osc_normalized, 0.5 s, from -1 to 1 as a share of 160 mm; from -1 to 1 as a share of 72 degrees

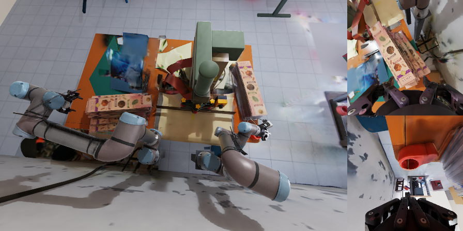R 248 -694 178, 0 -87 -50, 100 0 0, 1. L 301 700 408, 17 -4 -99, -90 40 -17, 87. Camera 46 -2 1182, 28 6 -96, 9 -100 -3

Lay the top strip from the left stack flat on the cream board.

[0.000, 0.000, 0.000, 0.000, 0.000, 0.000, 0.99, 0.208, 0.444, -0.637, -0.003, 0.076, 0.243, -0.99]
